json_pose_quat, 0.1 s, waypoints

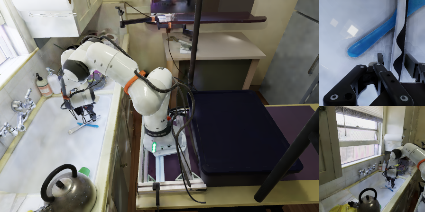R 466 -363 -141, -1 0 -100, 64 -77 -1, 36. Camera -13 617 852, -1 -75 -67, -100 1 0
{"arm": {"position": [0.466, -0.363, -0.141], "rotation": [0.002, -0.940, -0.342, 0.002], "gripper": 0.036}}

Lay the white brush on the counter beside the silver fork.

{"arm": {"position": [0.472, -0.367, -0.153], "rotation": [0.001, -0.936, -0.353, 0.000]}}
